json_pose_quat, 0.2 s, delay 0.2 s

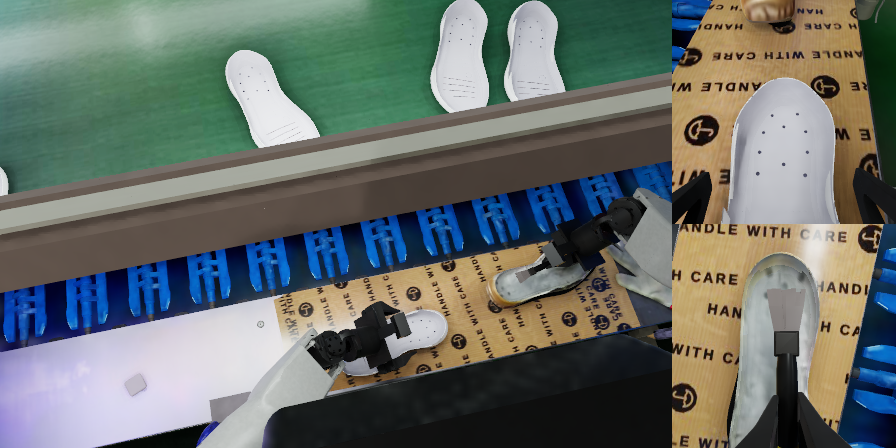R 376 -442 -267, -9 42 -90, 98 22 0, 11. L 303 -115 -324, 8 -81 -58, -99 -11 1, 89. Camera 165 56 793, 34 -7 -94, -20 -98 0
{"right": {"position": [0.376, -0.442, -0.267], "rotation": [0.170, -0.611, -0.761, -0.137], "gripper": 0.011}, "left": {"position": [0.303, -0.115, -0.324], "rotation": [0.309, 0.664, -0.591, 0.338], "gripper": 0.089}}

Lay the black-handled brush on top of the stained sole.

{"right": {"position": [0.375, -0.444, -0.282], "rotation": [0.168, -0.610, -0.762, -0.142], "gripper": 0.000}, "left": {"position": [0.306, -0.120, -0.332], "rotation": [0.308, 0.663, -0.591, 0.341], "gripper": 0.090}}
